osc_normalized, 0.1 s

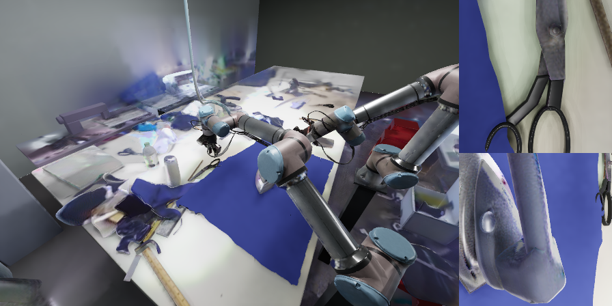R 447 -51 220, 66 3 -75, 75 -5 66, 54. L 862 103 96, 4 -17 -98, 99 -11 6, 42. Camera 250 837 779, 45 -68 -58, -83 -55 0

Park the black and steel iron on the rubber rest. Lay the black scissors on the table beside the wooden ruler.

[0.032, 0.073, -0.047, -0.014, -0.017, 0.049, -0.33, 0.000, 0.000, 0.000, 0.000, 0.000, 0.000, 0.01]
